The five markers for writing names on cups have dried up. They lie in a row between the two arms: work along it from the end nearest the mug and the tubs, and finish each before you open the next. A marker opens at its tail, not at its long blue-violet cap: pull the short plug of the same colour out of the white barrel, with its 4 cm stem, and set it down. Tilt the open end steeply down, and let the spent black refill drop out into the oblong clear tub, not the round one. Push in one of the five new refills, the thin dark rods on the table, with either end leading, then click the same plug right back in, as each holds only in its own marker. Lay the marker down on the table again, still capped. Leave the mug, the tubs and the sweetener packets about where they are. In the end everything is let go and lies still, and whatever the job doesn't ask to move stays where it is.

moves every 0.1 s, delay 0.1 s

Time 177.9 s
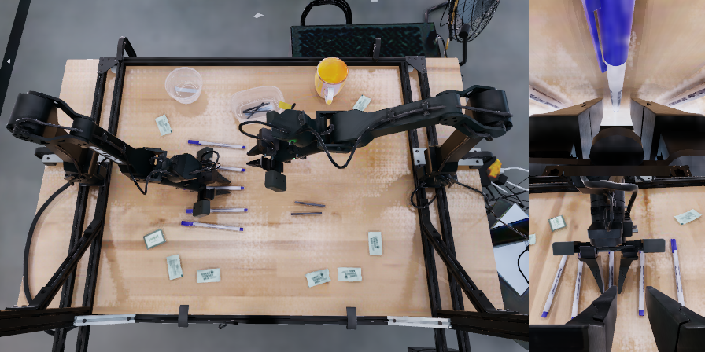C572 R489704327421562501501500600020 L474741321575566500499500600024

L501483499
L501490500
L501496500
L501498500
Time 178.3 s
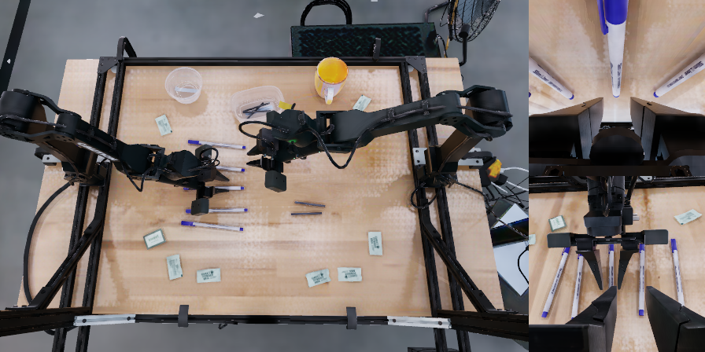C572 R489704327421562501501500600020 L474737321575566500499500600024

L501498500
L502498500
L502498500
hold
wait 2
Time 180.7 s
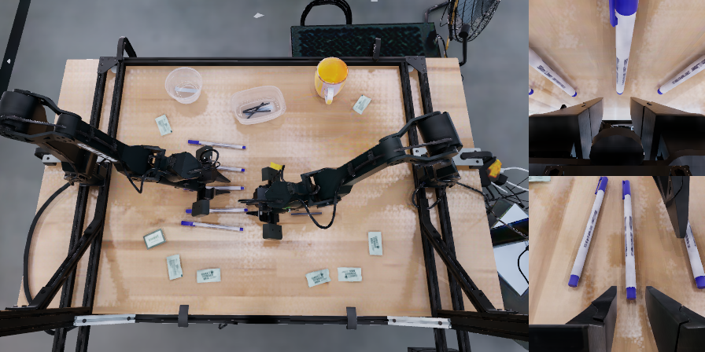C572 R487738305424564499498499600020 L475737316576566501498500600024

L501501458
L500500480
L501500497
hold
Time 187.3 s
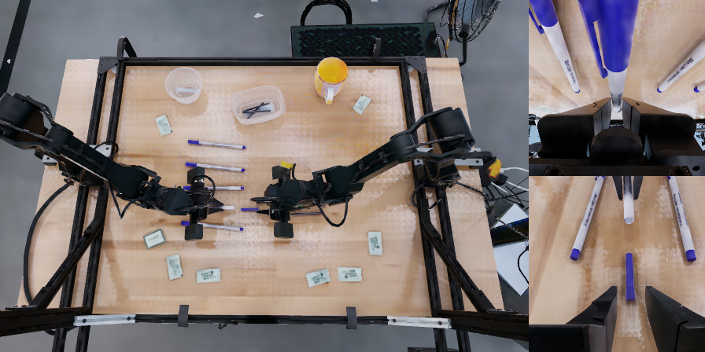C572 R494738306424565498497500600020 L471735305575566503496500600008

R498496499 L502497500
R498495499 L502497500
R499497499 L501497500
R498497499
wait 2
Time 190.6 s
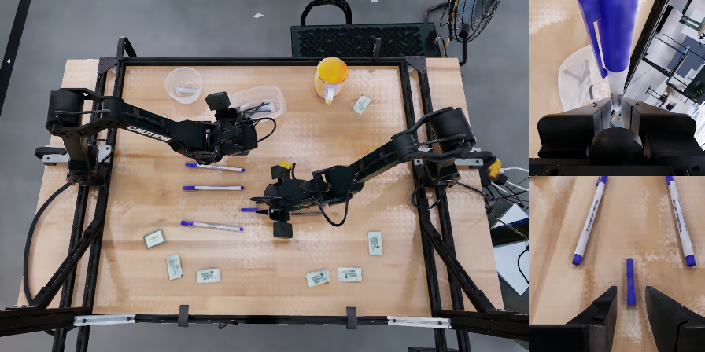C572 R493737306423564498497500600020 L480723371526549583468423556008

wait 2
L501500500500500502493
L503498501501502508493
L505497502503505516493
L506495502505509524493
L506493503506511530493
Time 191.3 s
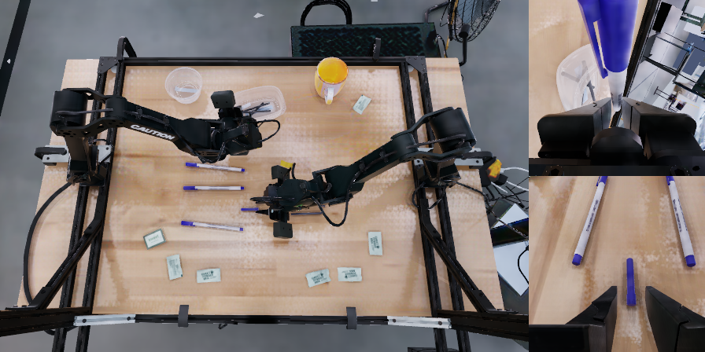C572 R493737306423564498497500600020 L482722371523551583483418555008

L506490503506512534493
L505488503505513536493
L504487503504514537493
L502487503504514536493
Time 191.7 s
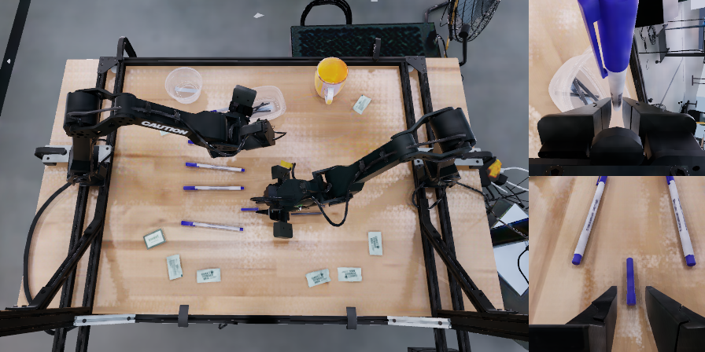C572 R493737306424564498497500600020 L485718373511555583538421548008

L501487503503513532493
L500489503502511527493
L499491502501508521493
L499494501500505513493
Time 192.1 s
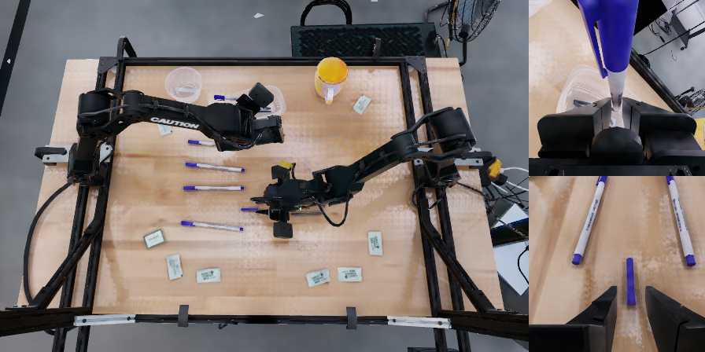C572 R493737306424564498497500600020 L485714374504557582570439538008

L500497500500502505493
hold
hold
hold
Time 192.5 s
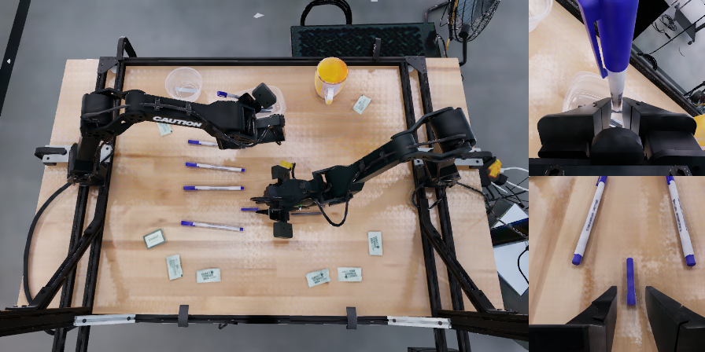C572 R493737306423564498497500600020 L485713374502557582575445536008

hold
L500501498499500498493
L499500495495499492493
L499503487490497485493
L500503481485495477493
L500504474480494472493
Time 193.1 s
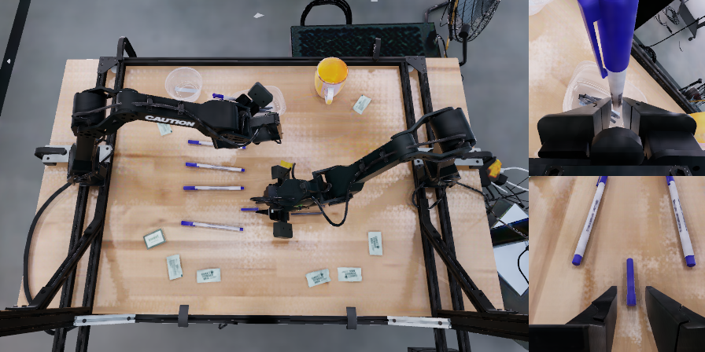C572 R493737306423564498497500600020 L484714370510565575562437546008

L501502468476493468493
L501500463472493466493
L500498460469494466493
L499495456466495467493
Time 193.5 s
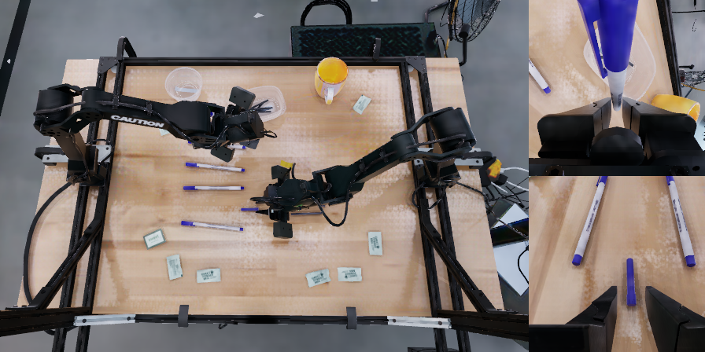C572 R493737306423564498497500600020 L485714358533577555530436571008

L497492455465495470493
L495489455466497474493
L493488457468499478493
L491488462471501482493
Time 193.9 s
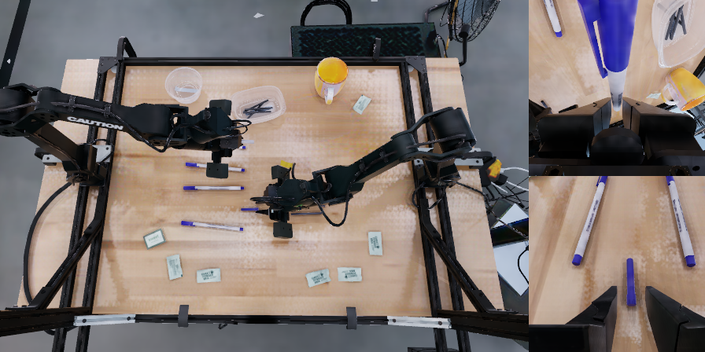C572 R493737306423564498497500600020 L483710338564574519502474596008

L491489468475501486493
L492492476482501490493
L494495486489501495493
L497498494496501498493
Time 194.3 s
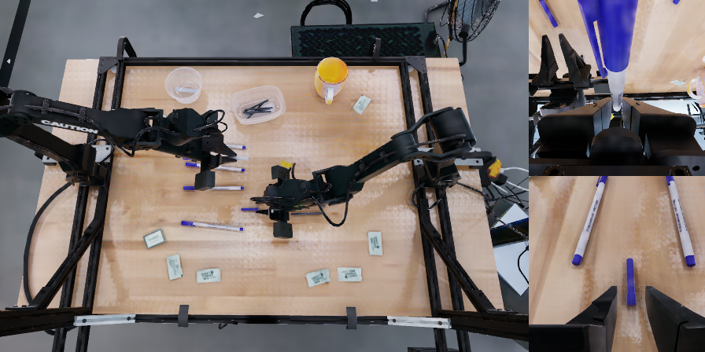C572 R493737306423564498497500600020 L481706328575566501499500600008

hold
hold
hold
hold
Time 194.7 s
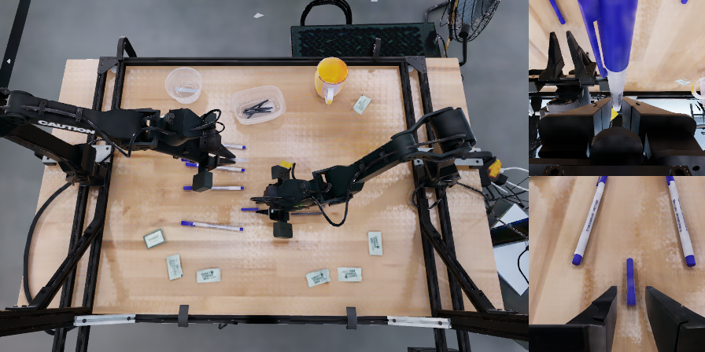C572 R493737306423564498497500600020 L481706328576565500500500600008

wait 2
R507500498500501500500
R522499496499503499500
R542499494499505498500
R558498495499506498500
R567501500500507499500
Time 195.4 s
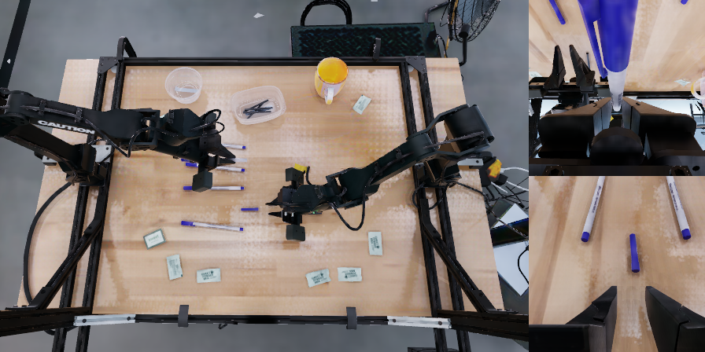C572 R505736304424565501501500600020 L480706328576565500500500600008

R568504506501507500500
R562506510500506501500
R549507511500505501500
R530505509500503501500
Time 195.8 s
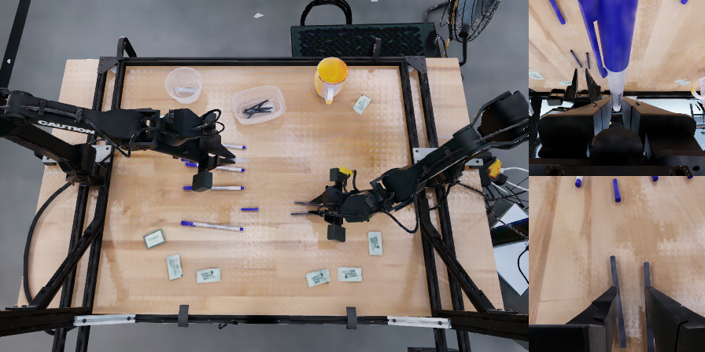C572 R533737307424565508510500599020 L480706328576565500500500600008

R511501504
R502500501
hold
hold
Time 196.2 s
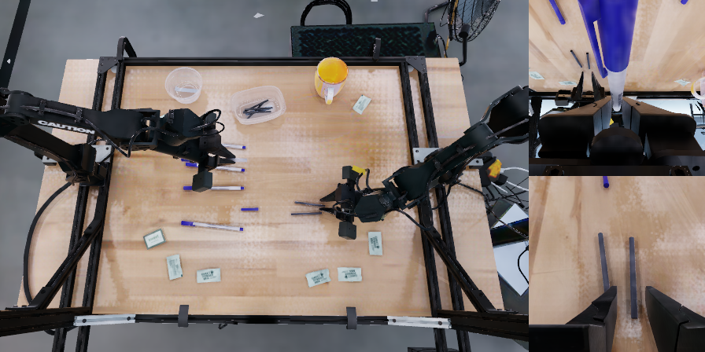C572 R536738308424564509511500599020 L480706328576565500500500600008

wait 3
R500504502
R500508503
R500511503
R500511501
R501508501
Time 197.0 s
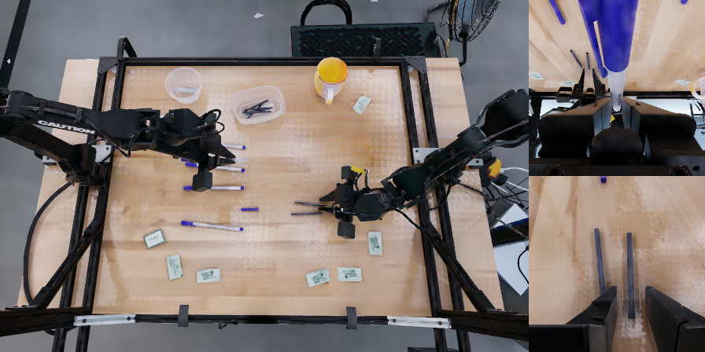C572 R535741309424564509512500599020 L480706328576565500500500600008

R501506501
R500505500
R501506500
R500505500
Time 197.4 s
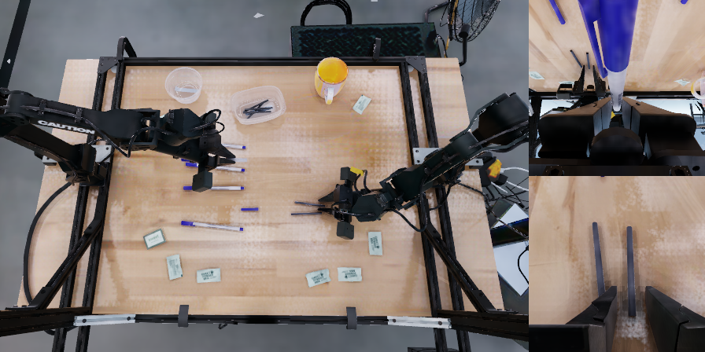C572 R535742309423563509512500599020 L480706328576565500500500600008

R502504501
R502503500
R502503500500500498480
R502503501500500498480
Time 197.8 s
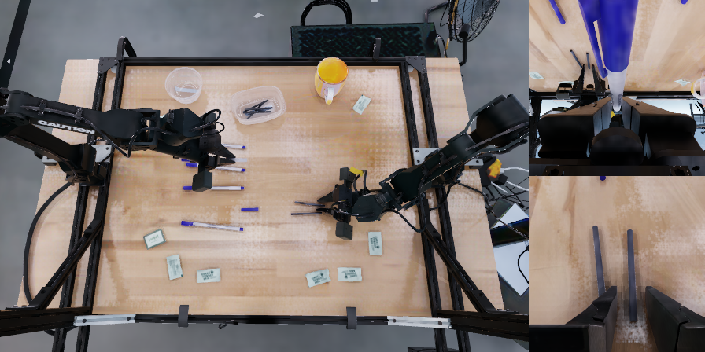C572 R534742309423563510512500599010 L480706328576565500500500600008

R502503500500500499490
R502503499
R502501500
R502501500
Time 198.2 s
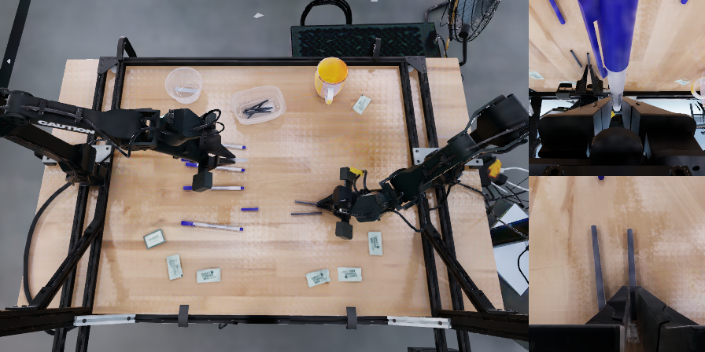C572 R535742309423563510512500599004 L480706328576565500500500600008

R502502501
R502502501
R502497501
R501490500
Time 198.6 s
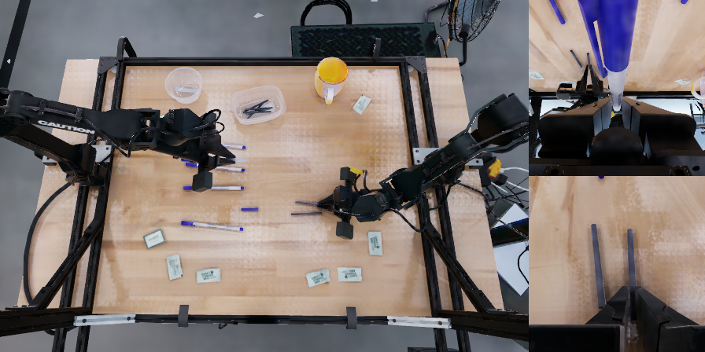C572 R535742309423563509512500599004 L480706328576565500500500600008

R500485500
R499483500
R499485500
R499492500
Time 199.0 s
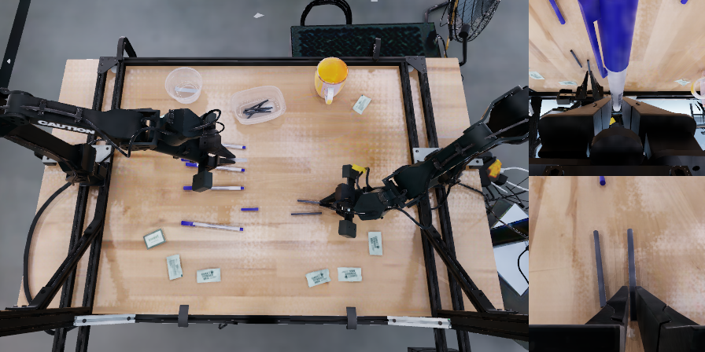C572 R536737309424565509512500599004 L480706328576565500500500600008

R499497499
R499498499
R499498499
R499498500
hold
R499499499
R500500500
hold
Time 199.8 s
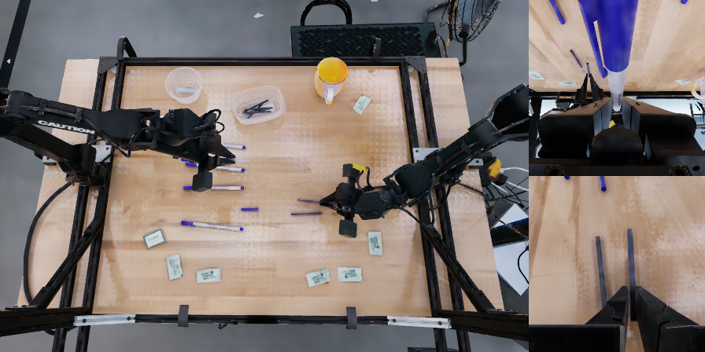C572 R536736309424564509512500599004 L480706328576565500500500600008

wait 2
R495497500
R482489502500499498496
R466477507500497497496
R454464515500495498496
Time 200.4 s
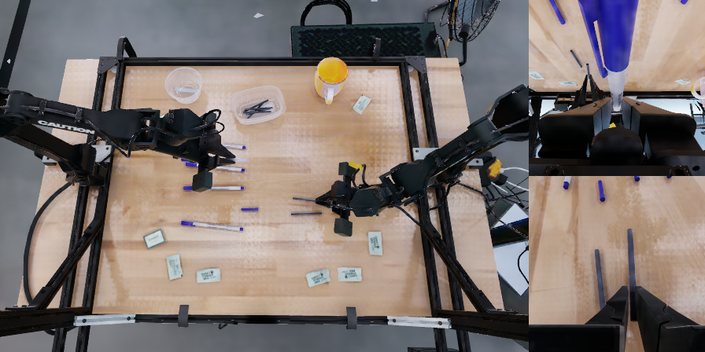C572 R531733310425565509512500599005 L480706328576565500500500600008

R451455524500495499496
R452448532500495501496
R461449537501495502496
R473458533501495502496
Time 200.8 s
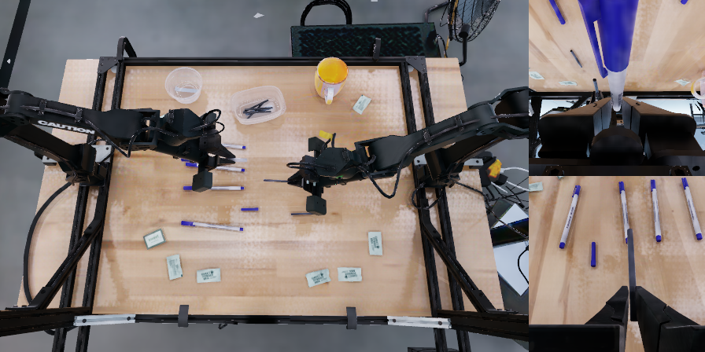C572 R510713322424565503504501600005 L480706328576565500500500600008

R485473522501497502496
R494490510
R499499501
hold
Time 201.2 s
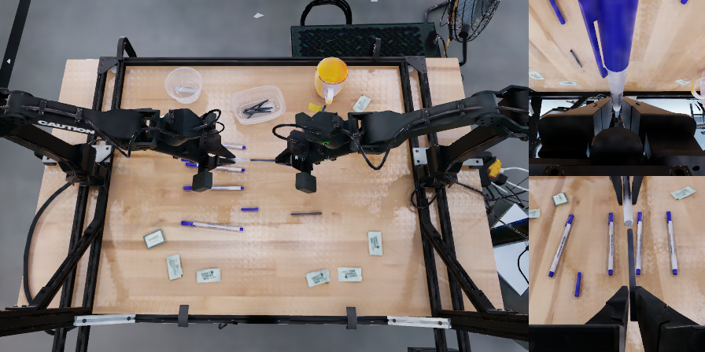C572 R506706327423564501501500600005 L480706328576565500500500600008

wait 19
R498499500500499502496
R496501501500499503496
R496500501
hold
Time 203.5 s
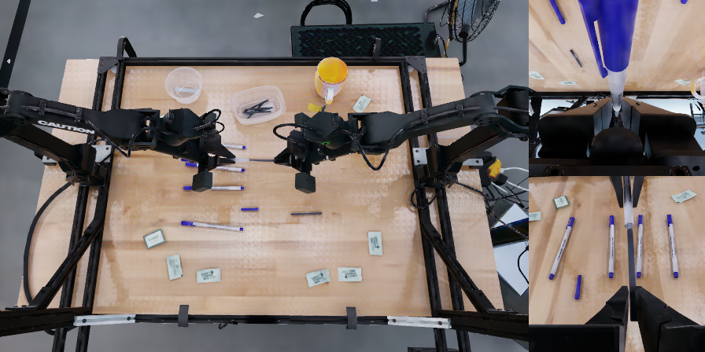C572 R505706327422562501501500600005 L480706328576565500500500600008

hold
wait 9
R498500499
R496500500
R497500499
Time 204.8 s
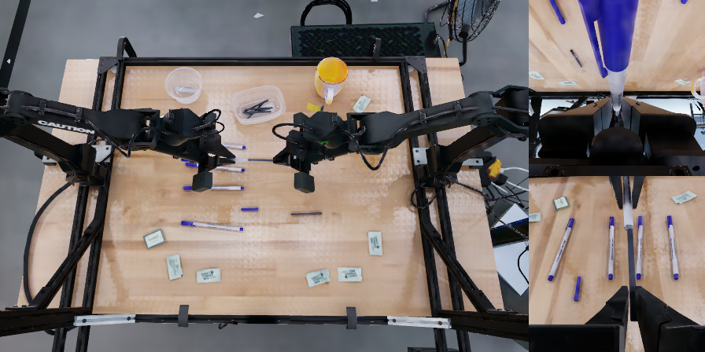C572 R504707327422562500501500600005 L480706328576565500500500600008

R497499500
R496500500
R496499500
hold
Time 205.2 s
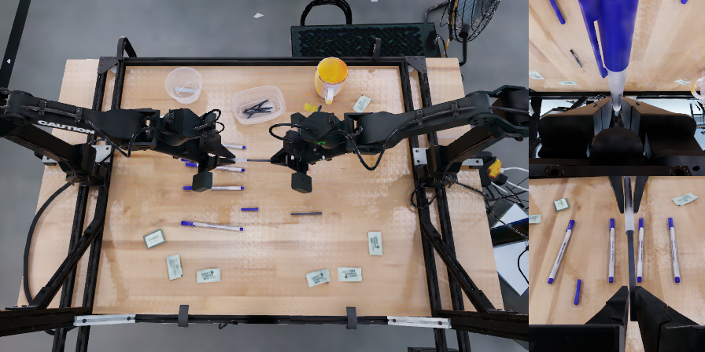C572 R503706327422562500501500600005 L480706328576565500500500600008

hold
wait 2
R494500500
R488500501
R485499500
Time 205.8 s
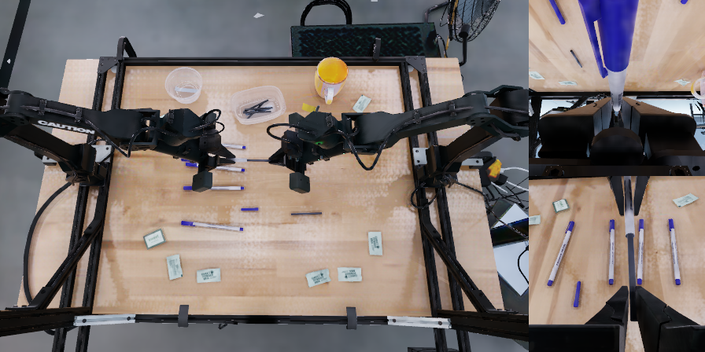C572 R500706327422562500501500600005 L480706328576565500500500600008

R485499500
R485499500
R487500500
R488500500
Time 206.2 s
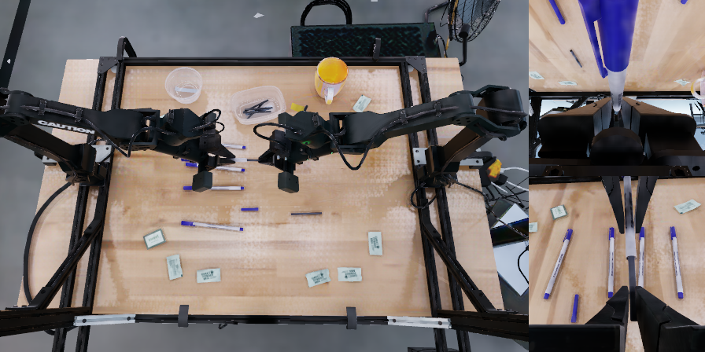C572 R495706327422562500501500600004 L480706328576565500500500600008

R489500501
R490500500
R492500500
R495500500500500500517
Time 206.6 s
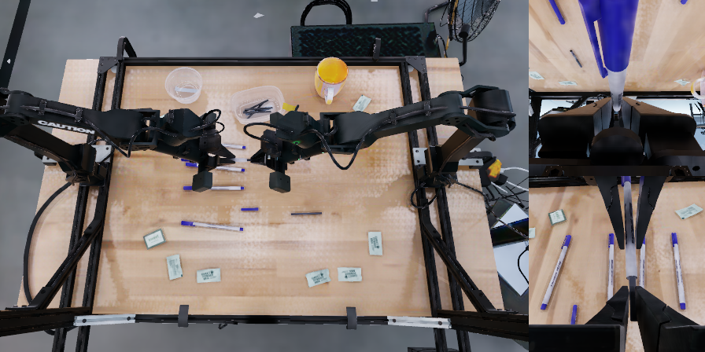C572 R491706327422562500501500600004 L480706328576565500500500600008

R499501499500499500517
R500501500500500500513
hold
hold
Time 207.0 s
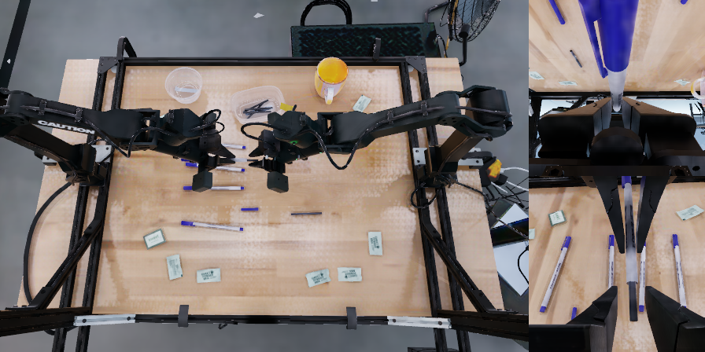C572 R490706327422562500500500600019 L480706328576565500500500600008

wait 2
R504500500
R507500500
R508500500
R507499500
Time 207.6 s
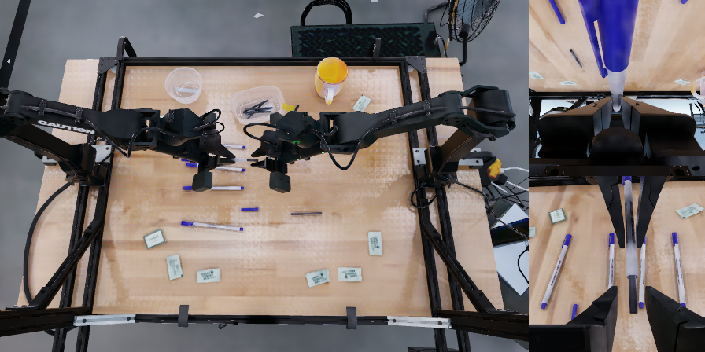C572 R492706327422562500500500600019 L480706328576565500500500600008

R506499500
R505499500
R505500500
R505499500
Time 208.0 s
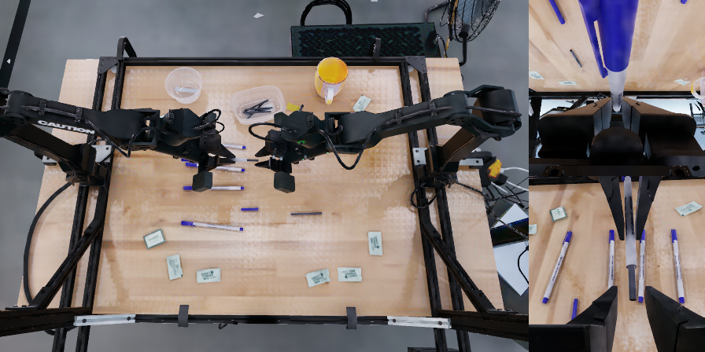C572 R494706327422562500500500600019 L481706328576565500500500600008

R505499500
R506500500
R504500500
R504496500
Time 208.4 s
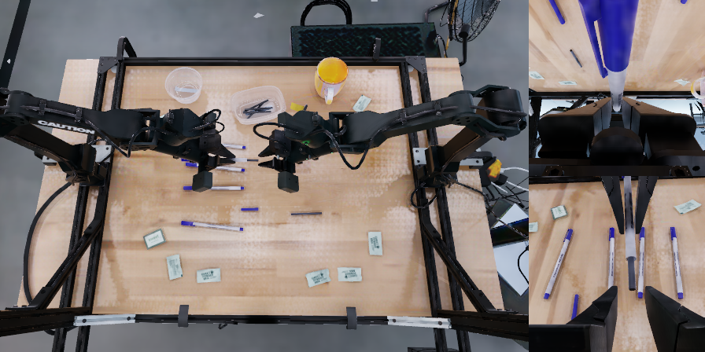C572 R496706327422562500500500600019 L481706328576565500500500600008

R504490500
R502492500
R501497499
hold
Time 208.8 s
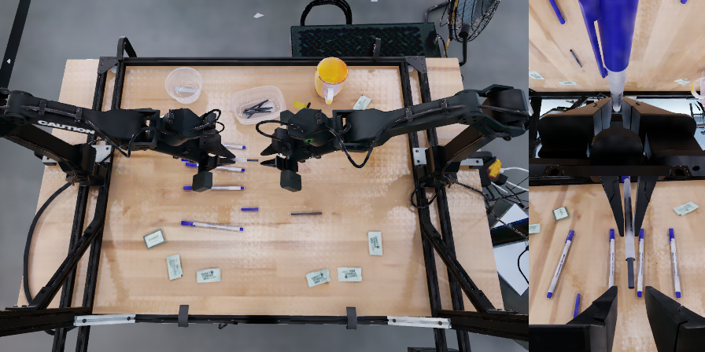C572 R497704327422562500500500600019 L481706328576565500500500600008

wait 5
R497508496
R490527484500499499500
R485550469500498498500
R486566458500498498500
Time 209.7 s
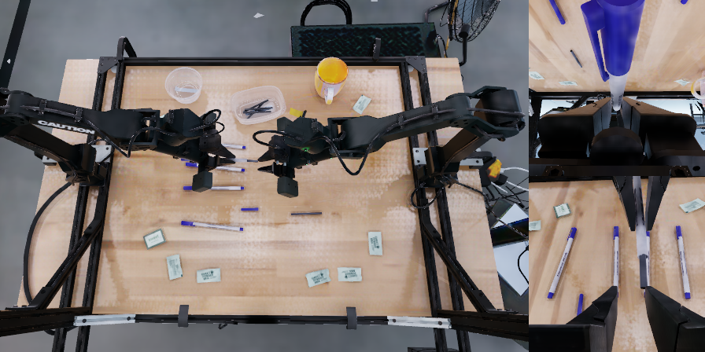C572 R493712323422562502501499600021 L479708326574567498502501600009

R493571454499497498500 L502497502
R501562459499497498500 L502496503
R503539477 L499502498
R502516490
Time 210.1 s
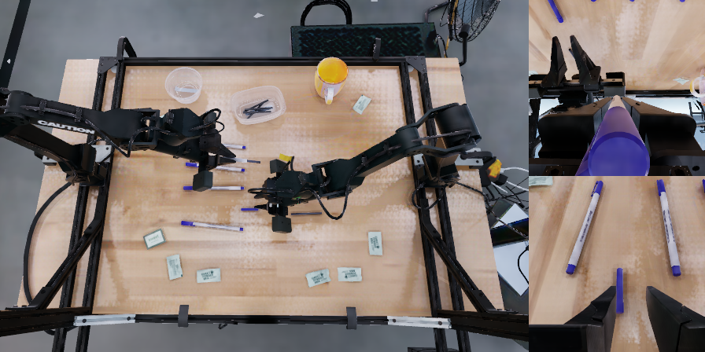C572 R493737306424565497496500600021 L481706328576565500500500600008

R500504499
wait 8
R500502501
R501505500
R500506500
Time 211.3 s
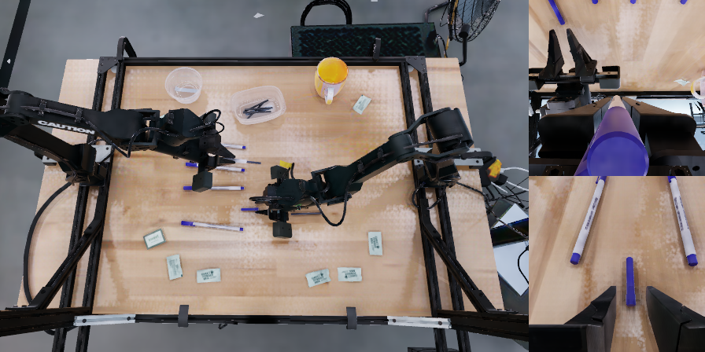C572 R493738306424564497496500600021 L480706328576565500500500600008

R500506501
R500505500
R501505501
R500505501
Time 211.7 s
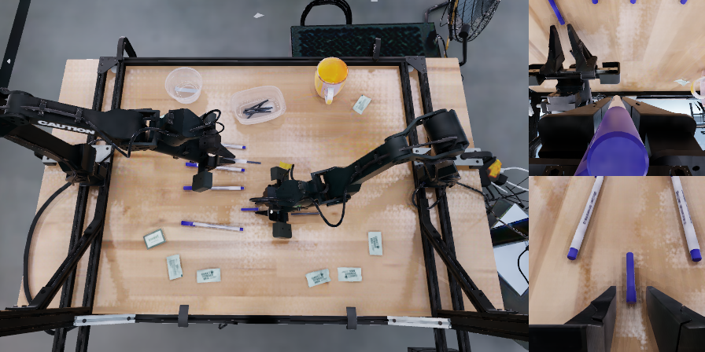C572 R493740306424564497496500600021 L480706328576565500500500600008

R500505500
R501506500
R501505500
R500505500
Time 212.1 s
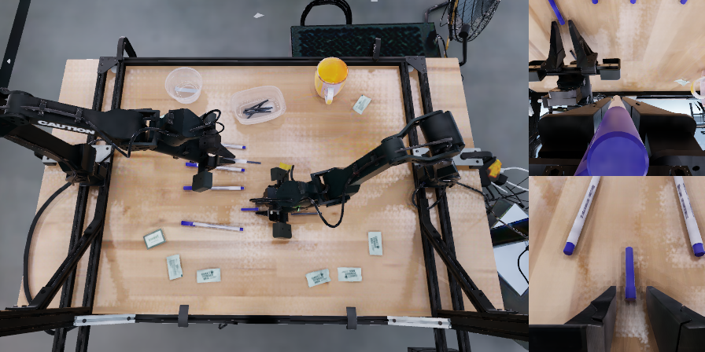C572 R493742306424564497496500600021 L480706328576565500500500600008

R500505501
R501505500
R501503500
R502503500
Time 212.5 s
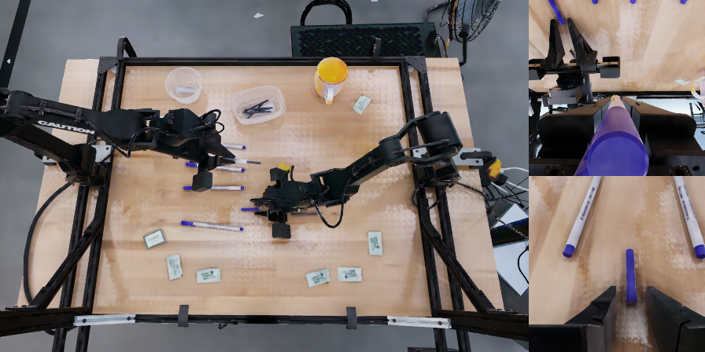C572 R492742306422563497497500600021 L480706328576565500500500600008

R502503500
R502503500
R502503501
R501503500
R501502501
hold
hold
R501502500
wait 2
R502501501
R503501501
R503501500
hold
R501500501500500500479
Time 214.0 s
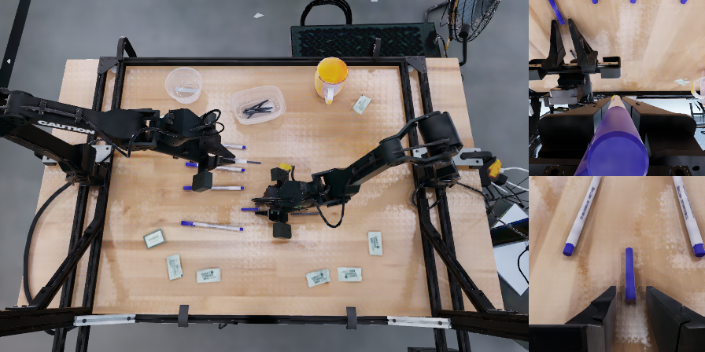C572 R493742306422563497497500600021 L480706328576565500500500600008

R501501500500500500479
R500500499500500500490
R500501498500499499493
R500501500500499499493
